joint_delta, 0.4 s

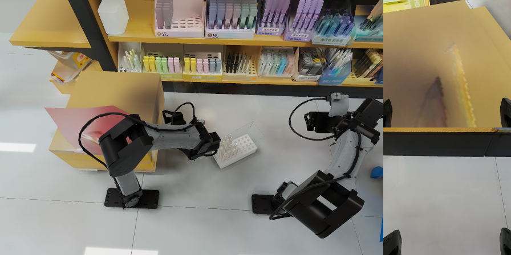R joints -40 63 51 -39 -31 -31, 278 -395 200, 75 4 -66, 5 -100 -1, 84. L joints -59 98 58 -72 -72 -15, 257 154 155, 76 58 -28, -31 -5 -95, 91. Camera -166 40 857, 50 3 -87, 5 -100 0

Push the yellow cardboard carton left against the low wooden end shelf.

L506498488473477493499
